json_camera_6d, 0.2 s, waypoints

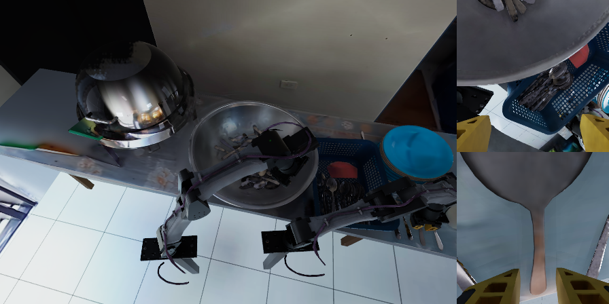R 758 294 913, 19 77 61, 94 3 -33, 23. L 215 63 773, 43 29 86, 61 -79 -4, 63. Camera 961, -2 -54 -84
{"right": {"position": [0.758, 0.294, 0.913], "rotation": [0.276, -0.635, 0.721, 0.943, 0.033, -0.332], "gripper": 0.023}, "left": {"position": [0.215, 0.063, 0.773], "rotation": [-0.670, -0.537, 0.512, 0.608, -0.793, -0.036], "gripper": 0.063}}

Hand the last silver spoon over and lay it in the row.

{"right": {"position": [0.758, 0.291, 0.910], "rotation": [0.276, -0.636, 0.721, 0.943, 0.033, -0.331], "gripper": 0.024}, "left": {"position": [0.216, 0.063, 0.776], "rotation": [-0.671, -0.539, 0.510, 0.610, -0.791, -0.034], "gripper": 0.064}}
